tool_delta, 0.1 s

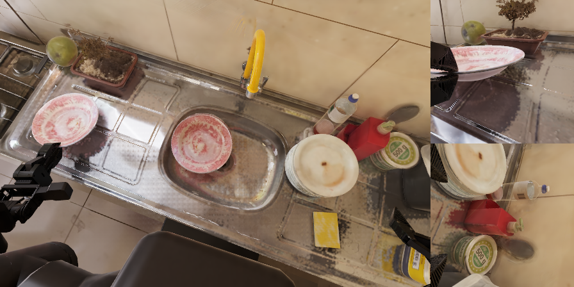R 504 625 41, -3 58 82, 100 -2 5, 95. L -530 745 233, 0 50 87, 0 87 -50, 4. Camera 822, 0 95 31, 100 0 0

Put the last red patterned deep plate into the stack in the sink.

L507498498501500500496
